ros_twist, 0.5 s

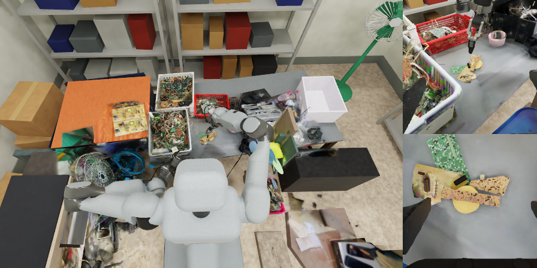R 643 -89 90, 19 9 -98, 63 -77 5, 99. L 392 84 232, 79 -51 -35, -54 -84 0, 99. Camera -154 -2 1408, 51 0 -86, -2 -100 -1

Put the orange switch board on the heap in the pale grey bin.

right_twist: {linear: {x: -0.002, y: 0.000, z: -0.027}, angular: {x: -0.01, y: 0.02, z: 0.00}}
right_gripper: {position: 0.100}
left_twist: {linear: {x: 0.000, y: 0.000, z: 0.000}, angular: {x: 0.00, y: 0.00, z: 0.00}}
left_gripper: {position: 0.100}
